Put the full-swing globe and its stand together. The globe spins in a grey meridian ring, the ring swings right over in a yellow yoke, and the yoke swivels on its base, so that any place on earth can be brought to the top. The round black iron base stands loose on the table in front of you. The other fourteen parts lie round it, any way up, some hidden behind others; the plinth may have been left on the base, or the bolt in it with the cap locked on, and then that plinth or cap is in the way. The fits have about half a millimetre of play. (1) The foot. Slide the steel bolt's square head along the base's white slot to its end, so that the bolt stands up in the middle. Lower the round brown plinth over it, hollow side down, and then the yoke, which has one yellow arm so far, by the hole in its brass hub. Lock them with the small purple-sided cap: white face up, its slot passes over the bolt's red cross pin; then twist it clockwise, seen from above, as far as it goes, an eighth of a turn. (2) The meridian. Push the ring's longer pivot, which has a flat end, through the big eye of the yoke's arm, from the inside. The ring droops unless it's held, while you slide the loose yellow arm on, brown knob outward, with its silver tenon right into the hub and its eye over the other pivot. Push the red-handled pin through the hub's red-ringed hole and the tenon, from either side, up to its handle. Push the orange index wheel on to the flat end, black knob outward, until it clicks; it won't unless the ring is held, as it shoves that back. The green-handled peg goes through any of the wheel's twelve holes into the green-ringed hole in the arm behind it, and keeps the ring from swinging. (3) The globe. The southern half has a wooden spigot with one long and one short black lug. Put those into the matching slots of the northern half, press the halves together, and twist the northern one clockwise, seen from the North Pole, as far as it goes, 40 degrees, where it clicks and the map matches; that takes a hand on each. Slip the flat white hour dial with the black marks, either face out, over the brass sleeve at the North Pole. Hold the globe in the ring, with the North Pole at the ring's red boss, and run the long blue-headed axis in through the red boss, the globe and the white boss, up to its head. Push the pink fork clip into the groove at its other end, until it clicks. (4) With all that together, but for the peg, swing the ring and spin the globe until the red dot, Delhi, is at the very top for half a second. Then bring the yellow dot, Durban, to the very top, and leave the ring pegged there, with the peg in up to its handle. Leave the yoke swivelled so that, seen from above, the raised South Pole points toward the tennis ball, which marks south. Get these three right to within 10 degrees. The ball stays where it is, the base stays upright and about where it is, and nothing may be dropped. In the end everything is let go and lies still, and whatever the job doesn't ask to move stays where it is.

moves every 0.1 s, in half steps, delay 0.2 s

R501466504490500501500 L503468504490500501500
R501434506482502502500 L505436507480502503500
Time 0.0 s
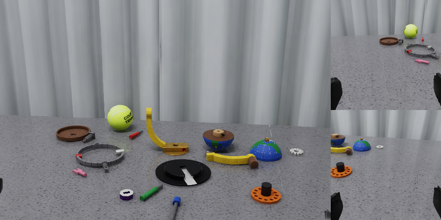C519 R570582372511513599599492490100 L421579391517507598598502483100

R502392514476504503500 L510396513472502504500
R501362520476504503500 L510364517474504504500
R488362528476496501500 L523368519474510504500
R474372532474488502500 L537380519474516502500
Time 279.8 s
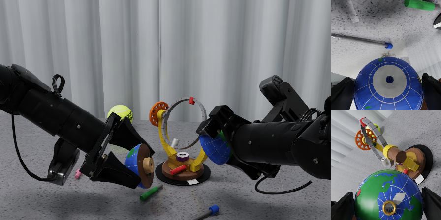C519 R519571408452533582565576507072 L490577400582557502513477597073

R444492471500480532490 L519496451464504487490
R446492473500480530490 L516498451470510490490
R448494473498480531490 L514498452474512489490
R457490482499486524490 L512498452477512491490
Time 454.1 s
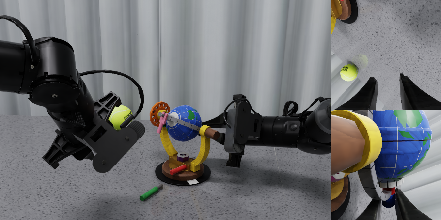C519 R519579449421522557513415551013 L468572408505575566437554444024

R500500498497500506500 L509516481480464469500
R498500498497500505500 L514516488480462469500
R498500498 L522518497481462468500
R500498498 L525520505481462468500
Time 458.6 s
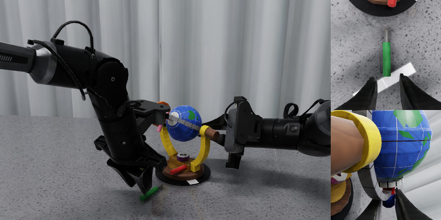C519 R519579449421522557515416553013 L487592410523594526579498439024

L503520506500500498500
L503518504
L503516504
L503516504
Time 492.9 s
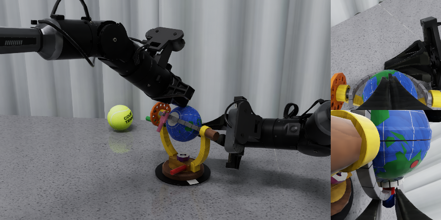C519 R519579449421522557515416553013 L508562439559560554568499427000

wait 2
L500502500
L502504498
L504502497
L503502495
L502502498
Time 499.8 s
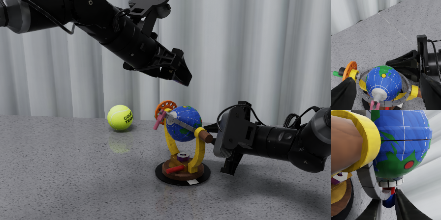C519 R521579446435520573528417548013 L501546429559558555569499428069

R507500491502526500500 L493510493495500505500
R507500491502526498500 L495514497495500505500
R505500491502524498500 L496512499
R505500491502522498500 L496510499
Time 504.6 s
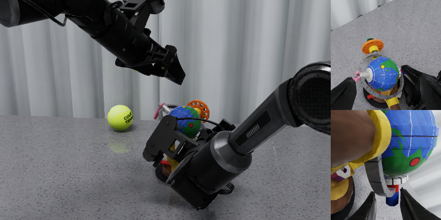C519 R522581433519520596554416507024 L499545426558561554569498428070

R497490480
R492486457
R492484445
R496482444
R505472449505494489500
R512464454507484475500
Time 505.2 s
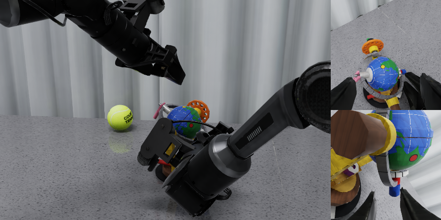C519 R520580428518520596555417508024 L499545426558561554569498428070

R512460454510478466500
R508458455511474462500
R504464453513472460500
R503468451513472460500
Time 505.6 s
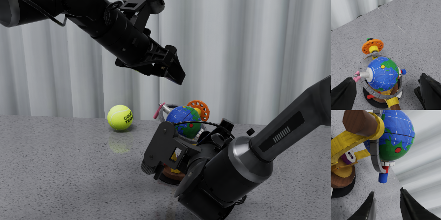C519 R521575420511517598543410510024 L499545426558561554569498428070

R501476449513472460500
R501482449513472460500
R501488447515472460500
R501494445515472460500
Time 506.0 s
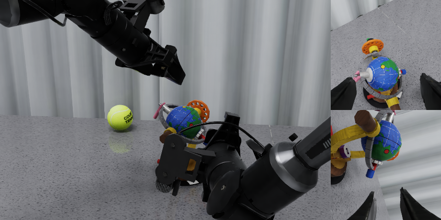C519 R521569412497509600521403509024 L499545426558561554569498428070

R496482468519474473500
R491470493522476487500
R492460531521482505500
R498458559517488518500
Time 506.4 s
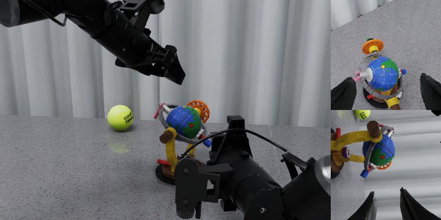C519 R520565405481502598502400502024 L499545426558561554569498428070

R500460571512492527500
R507468580508492527500
R516474585508492527500
R522478584506494527500
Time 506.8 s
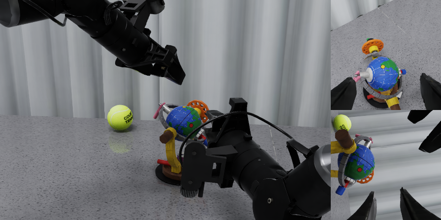C519 R519558412472490596510401493024 L499545426558561554569498428070

R532482582504492526500
R544480583504492526500
R549482580504492526500
R557488575499494524500
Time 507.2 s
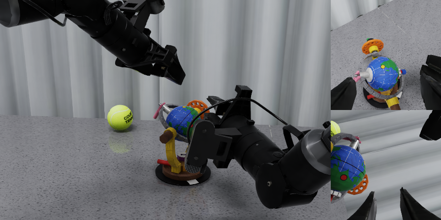C519 R522556426467486594522403493024 L499545426558561554569498428070

R566492572497494525500
R574492571497494525500
R559490550499498520500
R563492544498500518500
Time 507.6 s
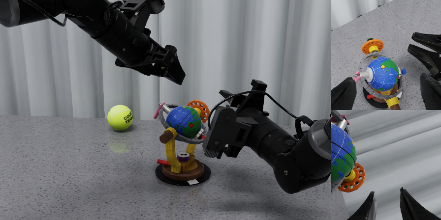C519 R529558437462486592531405498024 L499545426558561554569498428070

R575496544497500519500
R590498552493500521500
R572492539497504521500
R569494535497500519500
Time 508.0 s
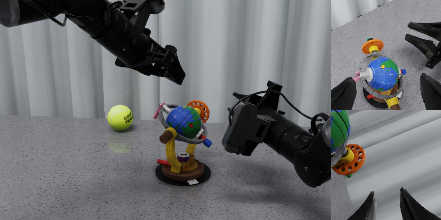C519 R537561445458490590535406506024 L499545426558561554569498428070

R578498538494498517500
R580498539492498517500
R541488535499488508500
R498478533504478497500
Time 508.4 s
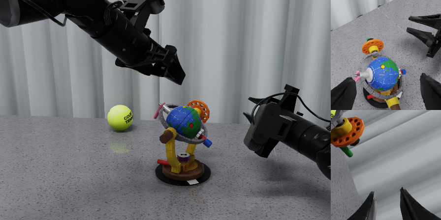C519 R545566450454495589537408514024 L499545426558561554569498428070

R472472528509472489500
R463470523510472486500
R465476521510474484500
R467478521508476485500
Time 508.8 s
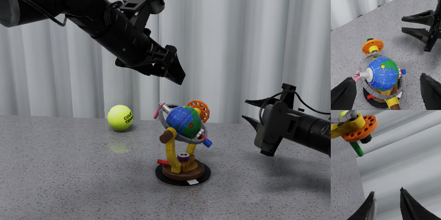C519 R542568454439502579525406522024 L499545426558561554569498428070

R469482520508478483500
R470486520508480483500
R477490521507482481500
R479492523505484481500
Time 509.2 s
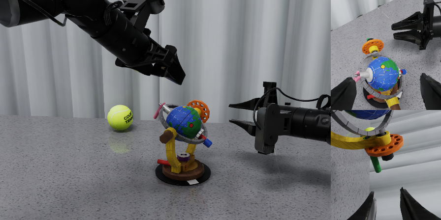C519 R535571455425514565501402522024 L499545426558561554569498428070

R480490531506490485500
R479484535505496493500
R487474534505504503500
R487466536504510512500
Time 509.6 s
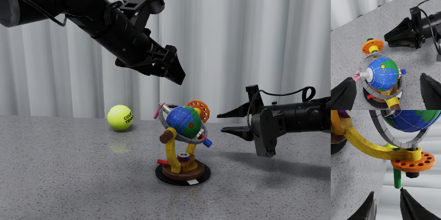C519 R529577456420529552478404519024 L499545426558561554569498428070

R487462538504514516500
R489458540506516515500
R497456539506518517500
R499454538504518518500
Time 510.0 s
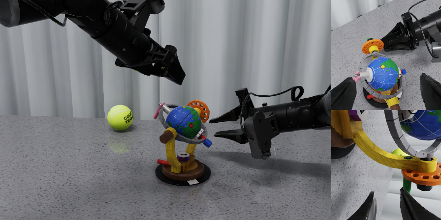C519 R525580457419533548472406518024 L499545426558561554569498428070

R498454541504518518500
R496454543505518520500
R494454543505520520500
R498454541505520520500
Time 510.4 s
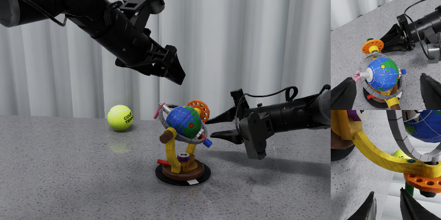C519 R524580458419534547471406517024 L499545426558561554569498428070

R501450538505520520500
R505446534507520519500
R509446533507520519500
R511446533507520519500
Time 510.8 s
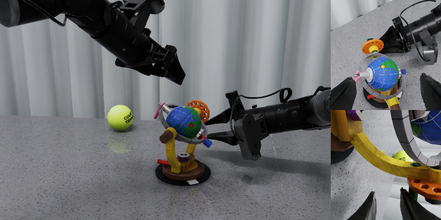C519 R521582459419535547470406518024 L499545426558561554569498428070

R509446533507520519500
R508448527505516520500
R505452520504512518500
R502458514504508516500
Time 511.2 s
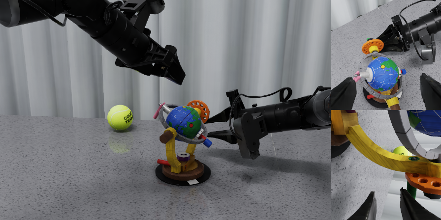C519 R522581461420533550472406518024 L499545426558561554569498428070

R501466510504506512500
R501476506503504508500
R500488502
R500494500
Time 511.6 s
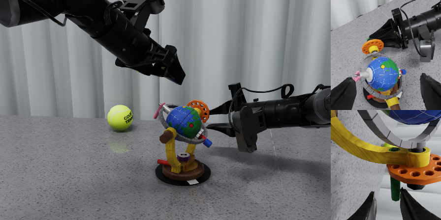C519 R523577463421528554478404518024 L499545426558561554569498428070

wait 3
R494502503502500498500
R489504506506500497500
R489504508506500497500
R487504508
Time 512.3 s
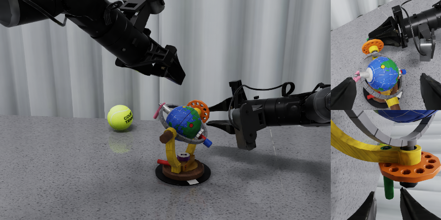C519 R523575464421527555479404517024 L499545426558561554569498428070

R487506508
R485508510
R485514510
R489516510498500500494
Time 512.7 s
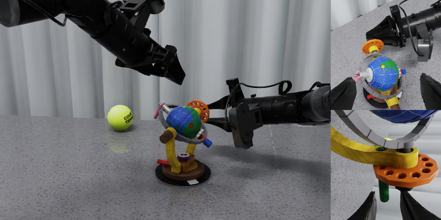C519 R521574465421526556478403514024 L499545426558561554569498428070

R495518507498502500494
R497516505
R499516504
R498516502
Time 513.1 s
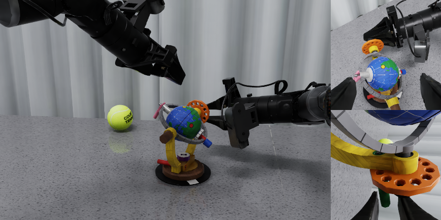C519 R520574466421525556478403513019 L499545426558561554569498428070

R498516500
R498514500
R498512500
R498508500
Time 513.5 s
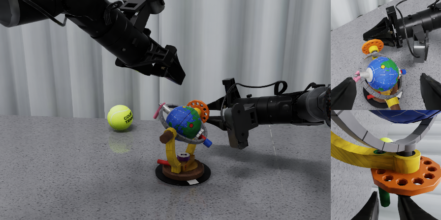C519 R520574466421525557479403513019 L499545426558561554569498428070

R500504500
hold
R500500498500498500489
R500500498500498500489
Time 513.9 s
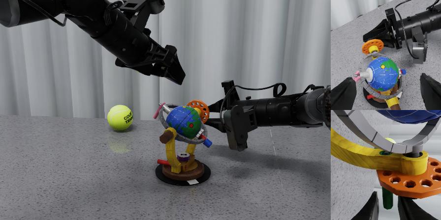C519 R519576466422526556479403514019 L499545426558561554569498428070

hold
hold
hold
hold
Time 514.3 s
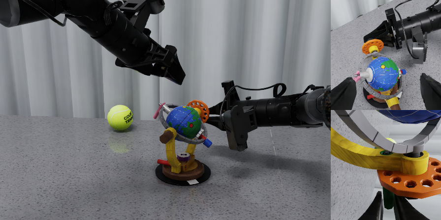C519 R519576466422526556479403514010 L499545426558561554569498428070

R500500498500500500491
R500500500500500500491
R500500500500500500491
hold
hold
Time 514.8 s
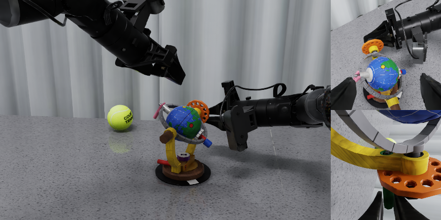C519 R519576466422526556479403514009 L499545426558561554569498428070

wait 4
R509500495500510500492
R517500492498520500492
R527502488500530500491
R528502486500534500491
R528500482502534500491
R528500480502536498491
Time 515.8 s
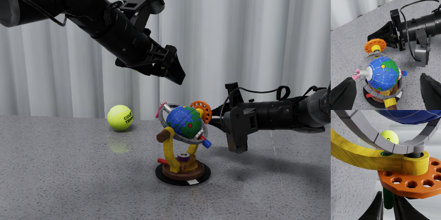C519 R523576465428526564482403518010 L499545426558561554569498428070

R525502478502534498491
R522500481502532498491
R514500486502520498491
R512500486502516498491
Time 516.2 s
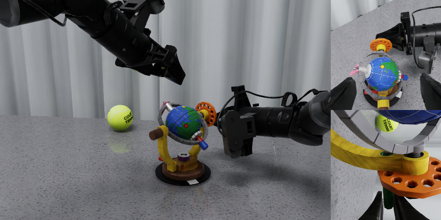C519 R527576461442525578486403521010 L499545426558561554569498428070

R512500484502516498491
R510500484501516496491
R508500485501516496491
R508500483501514496491
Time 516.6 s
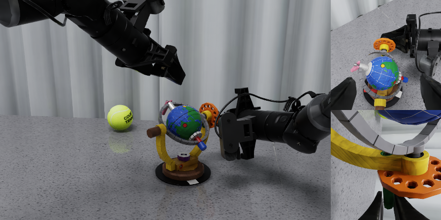C519 R530576459453525584489403523010 L499545426558561554569498428070

R504500485501510496491
R501498490503504495491
R497498494503498495491
R493498495503496495491
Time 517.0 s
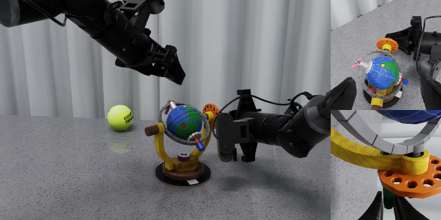C519 R532577457461526588492404525010 L499545426558561554569498428070

R491498495503494495491
R491498495503494494491
R491498495503494495491
R493498495503494495491
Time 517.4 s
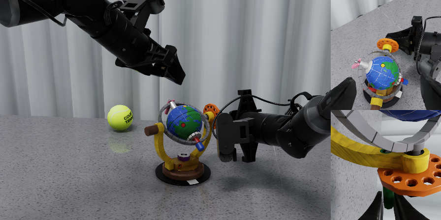C519 R533577457462526589492404525010 L499545426558561554569498428070

R494500497
R496500499
hold
hold
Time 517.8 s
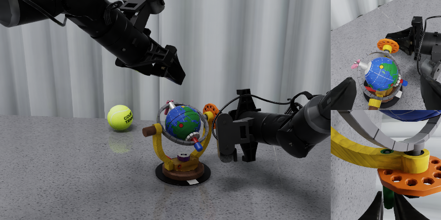C519 R532576457461526588490403524010 L499545426558561554569498428070

hold
hold
R498500500502500498506
R498498500505500493500
R498496500507502491500
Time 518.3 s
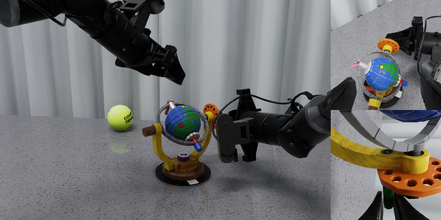C519 R532576457461526588489403523010 L499545426558561554569498428070

R500496500507502489500
R500498500503502494500
R500500498
R498502498
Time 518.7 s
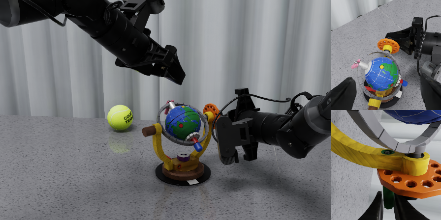C519 R532575457462524589484403519010 L499545426558561554569498428070

R498500498
R497500496
R495502497
R495502497
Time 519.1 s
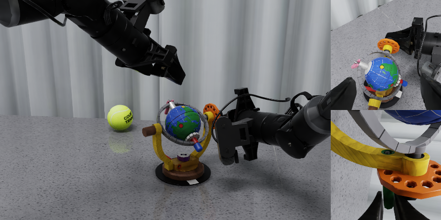C519 R532575457462524589483403519010 L499545426558561554569498428070

R495502497
R496502499
R496502499
R496502499
